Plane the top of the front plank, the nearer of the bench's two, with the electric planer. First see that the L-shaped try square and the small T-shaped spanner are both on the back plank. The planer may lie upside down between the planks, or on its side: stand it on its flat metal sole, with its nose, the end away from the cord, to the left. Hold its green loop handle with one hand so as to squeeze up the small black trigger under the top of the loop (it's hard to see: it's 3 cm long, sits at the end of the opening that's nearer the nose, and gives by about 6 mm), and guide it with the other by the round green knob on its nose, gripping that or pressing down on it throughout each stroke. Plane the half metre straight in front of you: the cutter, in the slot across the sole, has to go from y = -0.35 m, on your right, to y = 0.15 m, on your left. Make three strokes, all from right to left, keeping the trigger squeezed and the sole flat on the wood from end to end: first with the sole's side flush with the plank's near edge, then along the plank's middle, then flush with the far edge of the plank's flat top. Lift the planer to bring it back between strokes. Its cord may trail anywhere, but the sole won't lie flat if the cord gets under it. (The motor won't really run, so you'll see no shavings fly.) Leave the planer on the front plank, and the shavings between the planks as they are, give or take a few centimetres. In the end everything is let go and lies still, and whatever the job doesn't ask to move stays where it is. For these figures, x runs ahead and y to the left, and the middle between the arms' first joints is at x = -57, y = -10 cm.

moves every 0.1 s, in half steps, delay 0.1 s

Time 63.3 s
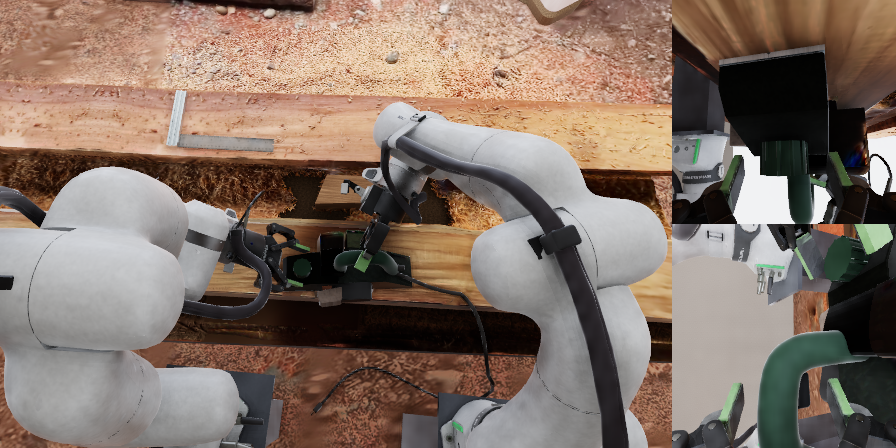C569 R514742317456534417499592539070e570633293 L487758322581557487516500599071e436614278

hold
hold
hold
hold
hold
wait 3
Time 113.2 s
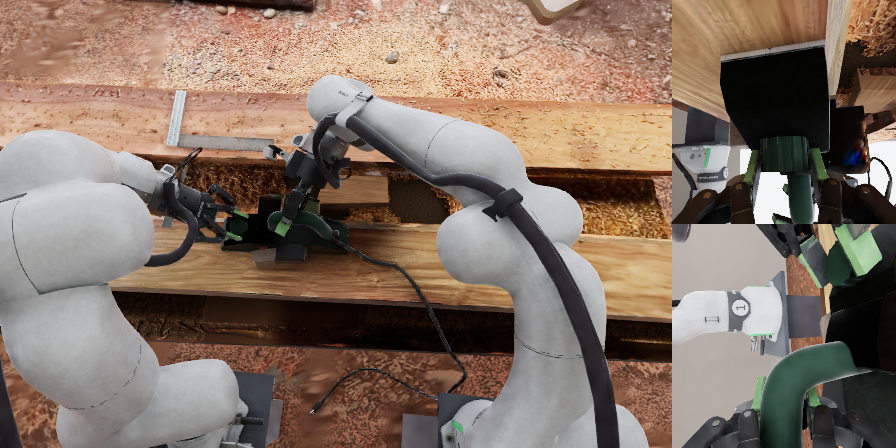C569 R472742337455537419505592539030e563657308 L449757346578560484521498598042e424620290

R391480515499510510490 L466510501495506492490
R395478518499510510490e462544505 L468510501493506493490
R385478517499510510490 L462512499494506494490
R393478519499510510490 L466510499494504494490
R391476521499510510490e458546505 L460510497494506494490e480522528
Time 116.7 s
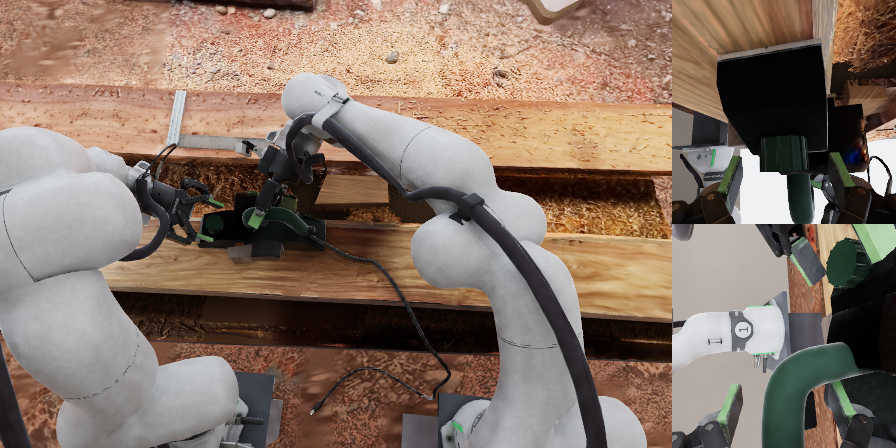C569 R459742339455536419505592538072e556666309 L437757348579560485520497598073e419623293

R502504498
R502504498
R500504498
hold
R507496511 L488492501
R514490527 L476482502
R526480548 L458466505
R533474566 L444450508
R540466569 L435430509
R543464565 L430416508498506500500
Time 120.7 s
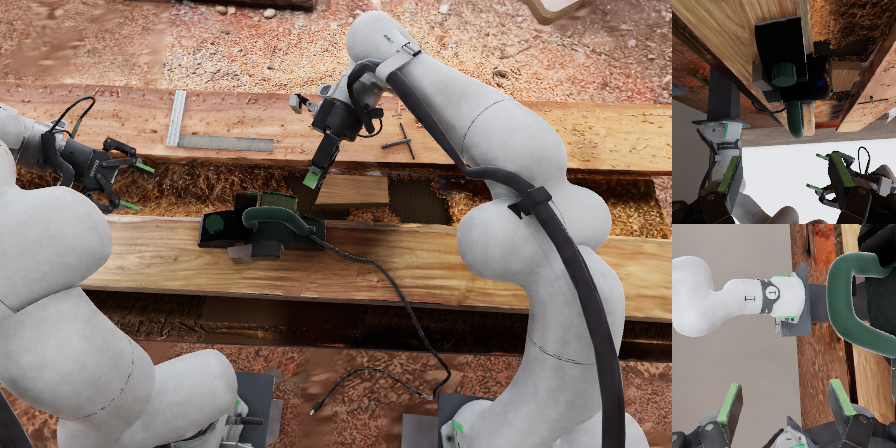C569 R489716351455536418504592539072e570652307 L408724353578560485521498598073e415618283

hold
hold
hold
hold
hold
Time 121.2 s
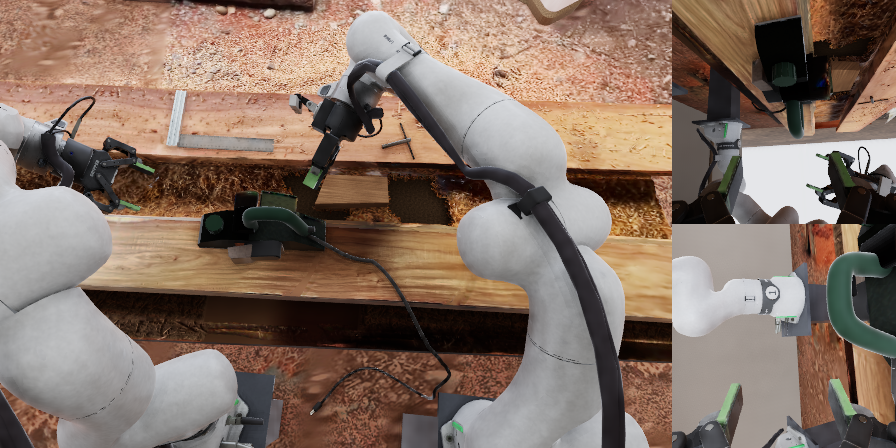C569 R489716351455536418504592539072e570652307 L408724353578560485521498598073e415618283

done
